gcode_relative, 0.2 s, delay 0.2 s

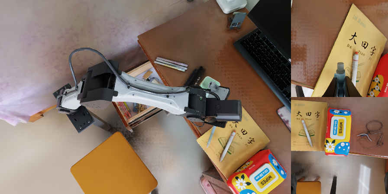R 275 -350 331, 52 0 -86, 2 -100 1, 98. L 414 -77 115, 47 -32 -82, 39 -76 52, 9. Camera 137 -5 786, 16 21 -96, 79 -61 0

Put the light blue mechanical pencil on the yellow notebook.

T1 G91 G1 X0.0 Y0.0 Z0.0 A0.0 B0.0 C0.0 S98.2
T2 G91 G1 X14.1 Y-20.0 Z-5.2 A-0.8 B-0.3 C-0.5 S0.0
